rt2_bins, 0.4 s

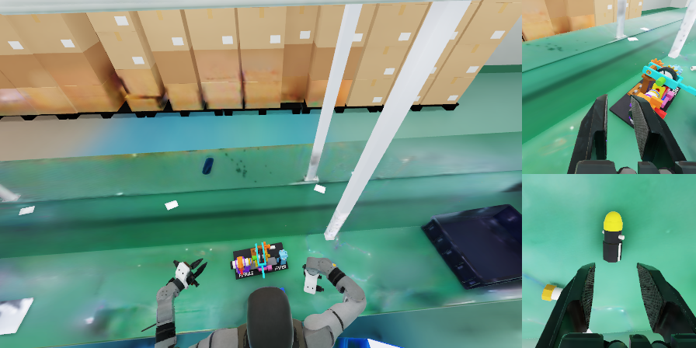R 240 -220 58, 3 -10 -99, 34 94 -8, 37. L 280 252 234, 73 -64 -23, -66 -75 0, 20. Camera -47 25 1129, 66 -4 -75, -7 -100 -1

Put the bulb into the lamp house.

0 127 128 127 128 128 128 144 128 128 128 128 128 128 195
